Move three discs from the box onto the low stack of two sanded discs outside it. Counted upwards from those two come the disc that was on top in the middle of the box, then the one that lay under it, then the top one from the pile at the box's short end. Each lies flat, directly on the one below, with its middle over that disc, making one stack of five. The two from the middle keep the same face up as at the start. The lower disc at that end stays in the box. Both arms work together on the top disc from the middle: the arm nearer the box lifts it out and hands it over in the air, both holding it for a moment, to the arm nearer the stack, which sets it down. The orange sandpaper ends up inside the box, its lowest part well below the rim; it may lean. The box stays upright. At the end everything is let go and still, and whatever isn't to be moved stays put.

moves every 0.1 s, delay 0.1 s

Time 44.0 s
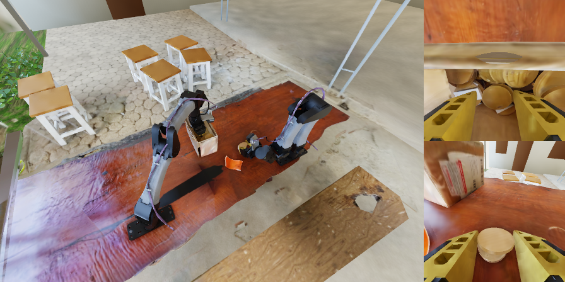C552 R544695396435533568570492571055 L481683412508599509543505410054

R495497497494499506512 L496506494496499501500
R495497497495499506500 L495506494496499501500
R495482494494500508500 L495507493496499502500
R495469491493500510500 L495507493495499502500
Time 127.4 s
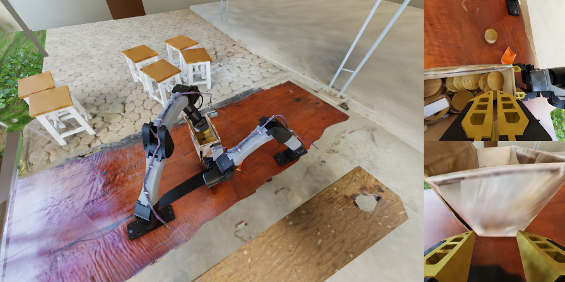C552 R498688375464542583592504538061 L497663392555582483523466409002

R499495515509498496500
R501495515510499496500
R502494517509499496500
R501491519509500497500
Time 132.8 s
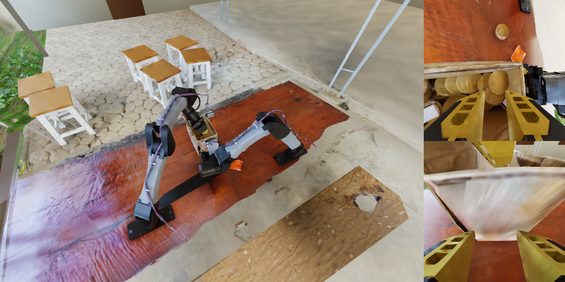C552 R494688383464539585592499539061 L493671399555582483528463411029

L505533492491502503500
L506534492490502503500
L505531494492502503500
L504526497493501502500
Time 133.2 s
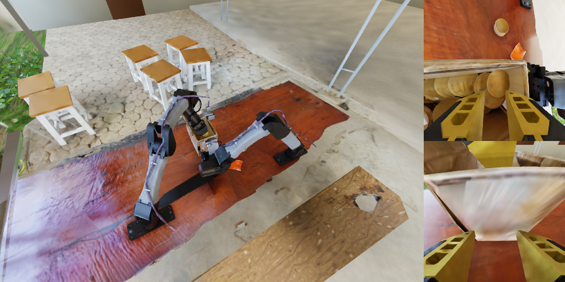C552 R494688383464539585592499539061 L494675397553582479527459413029

L503522497494501502500
L503522497495501502500
L501514500497500501500
L500507503499500500500
L500506504
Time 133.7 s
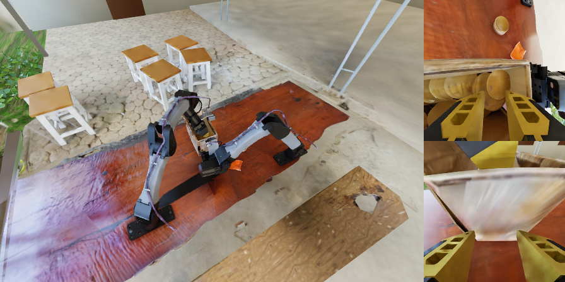C552 R494687383464539585592499539061 L494676397553582478527459413029

L500506504
L501508502
L501510501
L501510500
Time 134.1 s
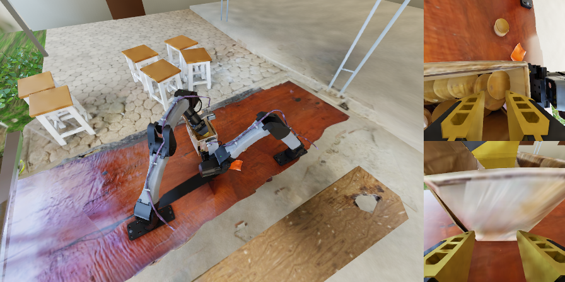C552 R494687383464539585592499539061 L494675397553582479527460412029

L501510500
L501510501
L500510501
L500510501
L500511500
L501511500
L501511500
L501511500
L500511500
L500511501
L500511501
L501511500
L501511500
L501511500
L500511501
L500511501
L500511500
L501511500
L501511500
L501511500
L501514500497500501500
L501518499496500501500
L501520499495500502500
L502521499495500502500
L502520501496501501500
L503522500496501502500
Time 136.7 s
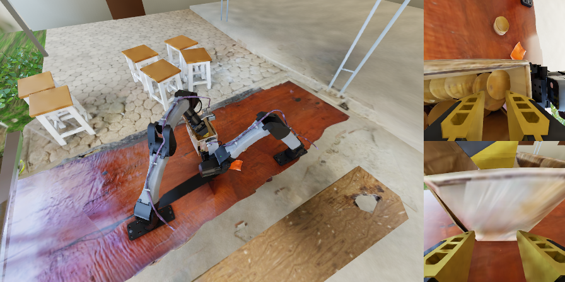C552 R494687383464539585592499539061 L494676397553582478527459413029

L503522500495501502500
L502521500495500502500
L503520499495501502500
L503518497495501502500
L503517496496501502500
L504516495495501502500
L504516494495501502500
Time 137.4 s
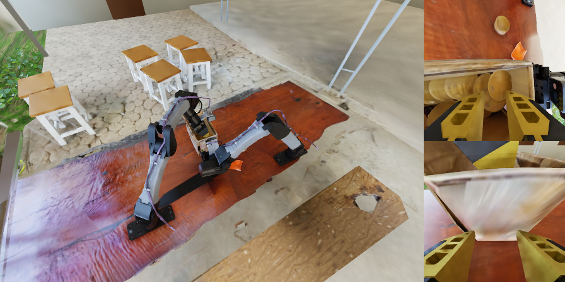C552 R494687383464539585592499539061 L494677397553582477527458413029

L504513495496502501500
L503513495497501501500
L503512496497501501500
L503511497497501501500
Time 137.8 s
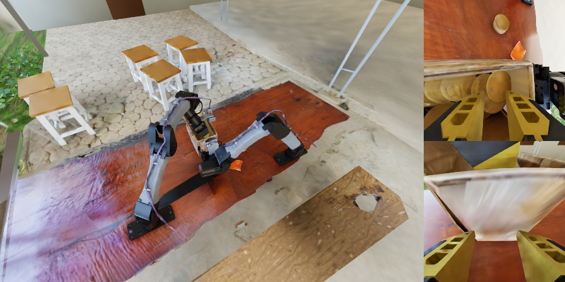C552 R494687383464539585592499539061 L494677396553582476527457414029

L503510498
L503510498
L503510498
L503510498
L503510498
L503510498
L503510498
L503510498
L503510498
L503510498
L503510498
L503510498
L503510498
L503510498
L503509498
L502509499
L502509499
L502509498
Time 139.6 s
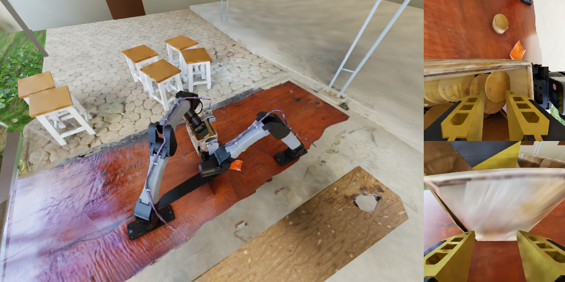C552 R494687383464539585592499539061 L495677396553582476527457414029

L502510498
L501510498
L501510498
L501510498
L501509498
L502510498
L501509498
L501509498
L502504498499501501500
L502498497500501500500
L502497496
L502496496
L502495496
L502494495
L502492494501501500500
L503491493
L503490493
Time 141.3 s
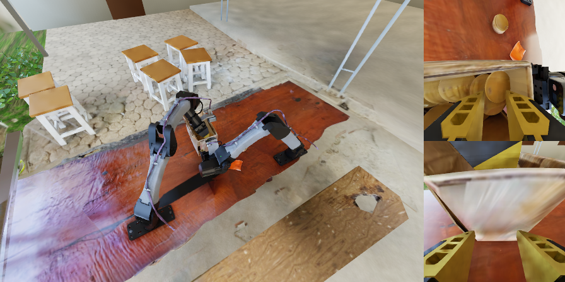C552 R494687383464539585592499539061 L495677396553582476527457414029

L503489492
L503488492
L504486491502502500500
L504485490
L504484490
L505484489
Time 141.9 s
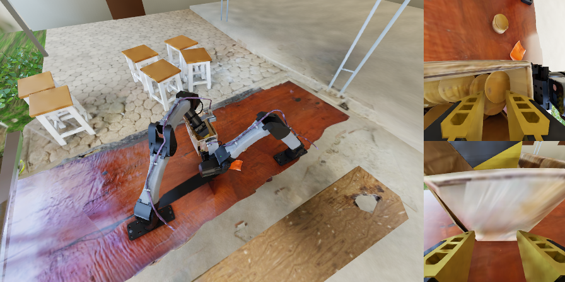C552 R494687383464539585592499539061 L495677396552582476527458413029

L505483488
L505482488
L506481487
L506481487
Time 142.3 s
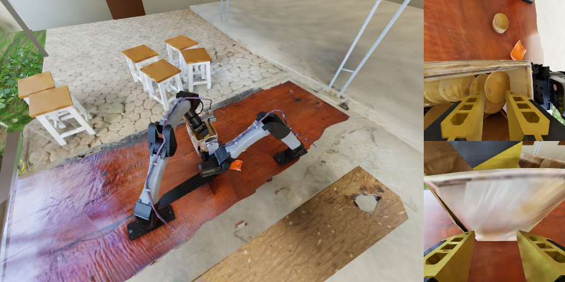C552 R494687383464539585592499539061 L495677396551583477527459413029

L506482487
L505482488
L505482489
L505482489
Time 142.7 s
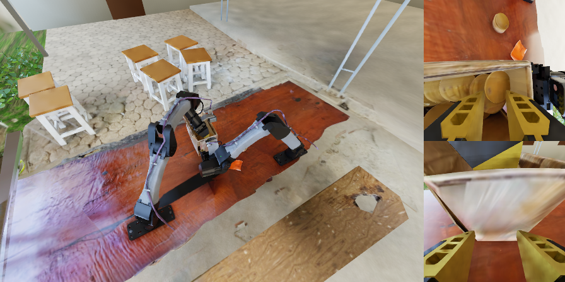C552 R494687383464539585592499539061 L495677396551583477527460412029

L505483489
L505482489
L505482489
L505482489
L505482489
L505483489
L505482489
L505482489
L505482489
L505482489
L505482488
L504483489
L504485489
L503489490
L500493492
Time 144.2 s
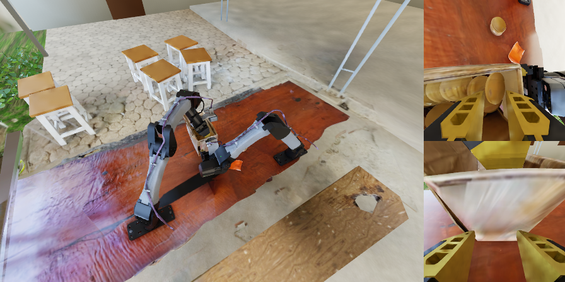C552 R494687383464539585592499539061 L497674394551583478525461411029

L496494495
L496494496
L496494496
L496494496
L496494495
L496494495
L496494496
L496494496
L496494496
L496492496499499499495
L496491496499499499495
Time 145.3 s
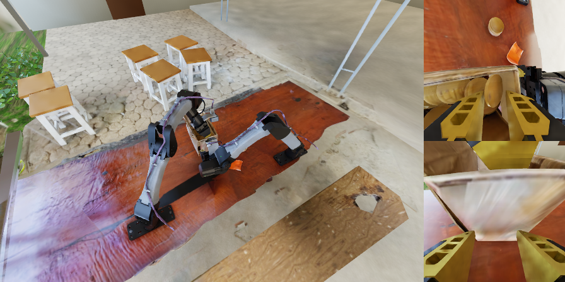C552 R494687383464539585592499539061 L497674394552583477524461411027

L495491496499499499495
L495491498500499499495
L495493498500499499495
L495494499500499499495
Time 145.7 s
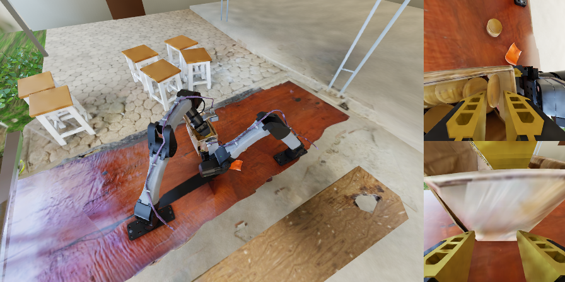C552 R494687383464539585592499539061 L497673393552582477524460411020

L495495499500499500495
L494496500500499500495
L494496500500499500495
L494496500500499500495
